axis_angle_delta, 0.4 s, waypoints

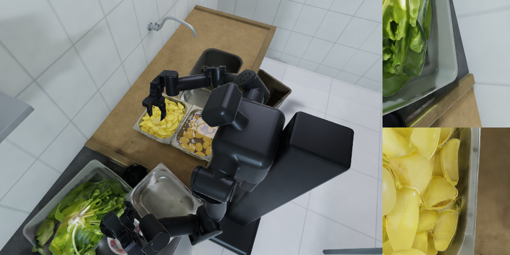R 501 -135 128, -1 31 -95, 100 3 0, 70. L 379 434 242, 76 -32 -57, -39 -92 0, 103. Camera -13 443 1281, 21 -45 -86, -90 -43 0

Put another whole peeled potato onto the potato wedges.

right position: -3.6 -1.3 2.7; rotation: -0.07 -0.18 0.98 5.4; gripper: 7.2
